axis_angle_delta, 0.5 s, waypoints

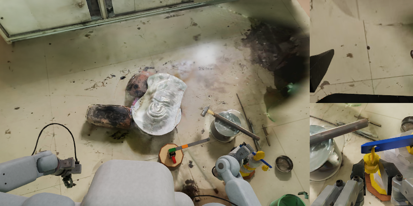R 379 -496 214, 45 -53 -72, -75 -66 0, 21. L 227 363 135, 4 -17 -98, -99 -17 -1, 101. Camera -7 -37 1476, 45 1 -89, 5 -100 2

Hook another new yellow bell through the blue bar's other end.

right position: -0.1 0.1 -0.2; rotation: 0.44 0.90 -0.07 0.2; gripper: 3.4
left position: 0.0 -0.1 0.0; rotation: 0.03 0.00 1.00 0.5; gripper: 10.1
